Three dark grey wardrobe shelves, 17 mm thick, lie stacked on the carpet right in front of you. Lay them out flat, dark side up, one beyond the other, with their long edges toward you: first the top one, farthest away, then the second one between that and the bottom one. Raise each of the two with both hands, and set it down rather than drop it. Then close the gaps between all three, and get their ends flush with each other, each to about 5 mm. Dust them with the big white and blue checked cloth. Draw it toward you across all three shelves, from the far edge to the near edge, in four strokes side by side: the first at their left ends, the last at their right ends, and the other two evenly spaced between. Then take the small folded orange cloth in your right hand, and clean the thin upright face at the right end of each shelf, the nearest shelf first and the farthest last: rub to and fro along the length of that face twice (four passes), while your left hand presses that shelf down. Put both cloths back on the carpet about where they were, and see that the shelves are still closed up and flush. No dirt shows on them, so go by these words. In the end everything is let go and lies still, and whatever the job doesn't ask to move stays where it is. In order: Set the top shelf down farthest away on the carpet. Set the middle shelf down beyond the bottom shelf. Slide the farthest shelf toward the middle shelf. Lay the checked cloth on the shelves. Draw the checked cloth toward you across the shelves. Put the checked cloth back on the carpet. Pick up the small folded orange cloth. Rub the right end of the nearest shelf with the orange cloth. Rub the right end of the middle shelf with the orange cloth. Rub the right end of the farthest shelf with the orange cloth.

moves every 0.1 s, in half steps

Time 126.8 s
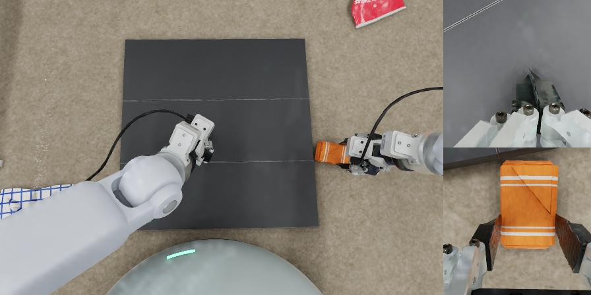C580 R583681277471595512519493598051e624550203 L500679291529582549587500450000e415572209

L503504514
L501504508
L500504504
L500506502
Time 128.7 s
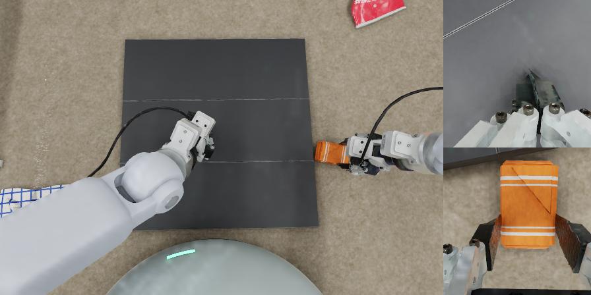C580 R583681277471595512519494598051e624550203 L501680294529581550587500450000e416572210

R478500498 L495510491
R476498518 L495510491
R484500537 L493512489
R492498562 L493514489
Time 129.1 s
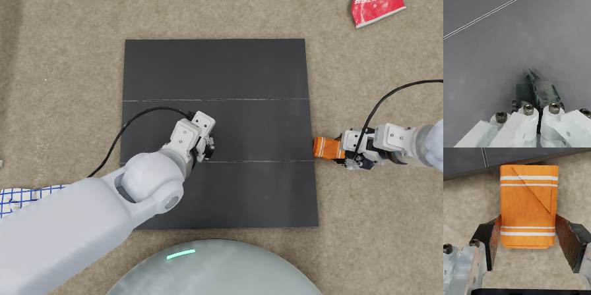C580 R580681282471595512519494598051e622552206 L501680294530581551587499450000e416572210

R493498574 L493514489
R493498568 L491514487
R494500566 L491514487
R493500568 L491514487
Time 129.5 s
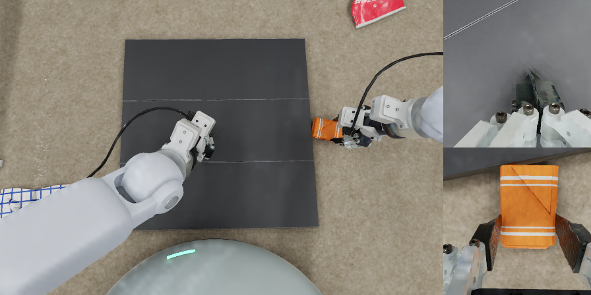C580 R580681295471595512519494598051e615555214 L501680294530581551587499450000e416572210

R494498566 L491514487
R496498566 L491514487
R495500570 L491514487
R494500566 L491514487
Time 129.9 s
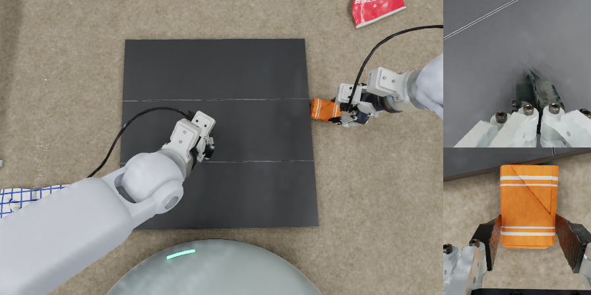C580 R579681308471595512519494598051e607557224 L501680294530581551587499450000e416572210

R495498556 L491514487
R495500548 L491514487
R497500512 L491514487
R499498474 L491514487
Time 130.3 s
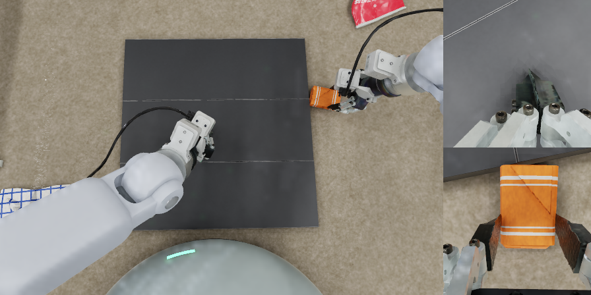C580 R579680314471595512520493598051e602557230 L501680294530581551587499450000e416572210

R496500439 L491514487
R493502423 L491514487
R493504431e540504440 L491514487
R493502431e536502441 L491514487
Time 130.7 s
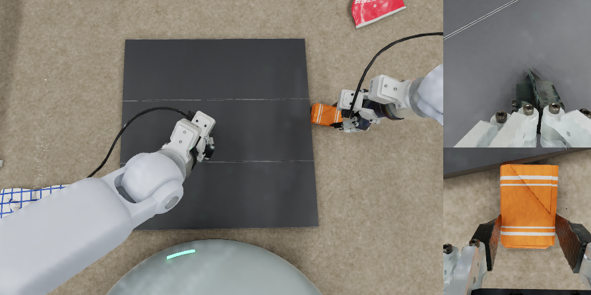C580 R580680301472595512520493598051e611557218 L501680294530581551587499450000e416572210

R493500427 L491514487
R494502433 L491514487
R495502431 L491514487
R495500427 L491514487
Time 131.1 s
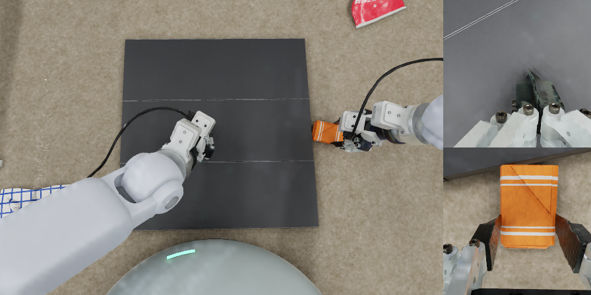C580 R580680291471595513520493598051e617555210 L501680294530581551587499450000e416572210

R497502429 L491514487
R496502439 L491514487
R499500448 L491514487
R496500483 L491514487
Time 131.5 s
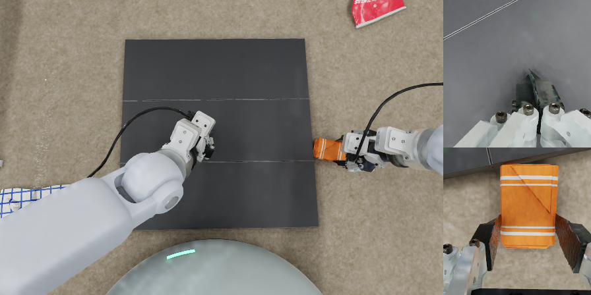C580 R581681279471595512520493598051e622552203 L501680294530581551587499450000e416572210

R490500523 L491514487
R490498559 L491514487
R491498573 L491514487
R494498566 L491514487
